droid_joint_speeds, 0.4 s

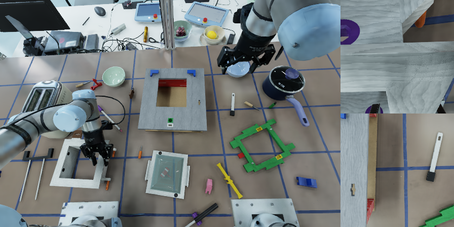R joints 90 -87 84 -91 -90 1, 527 -233 353, 4 1 -100, -1 -100 -1, 88. L joints -80 -101 -119 -93 97 13, 278 319 84, -70 1 -71, -7 -100 5, 51. Camera 182 -28 795, 41 4 -91, -2 -100 -6

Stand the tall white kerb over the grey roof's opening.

[0.00, 0.00, 0.00, 0.00, 0.00, 0.00, 0.00, 0.00, 0.00, 0.00, 0.00, 0.00, 0.00, 0.88]
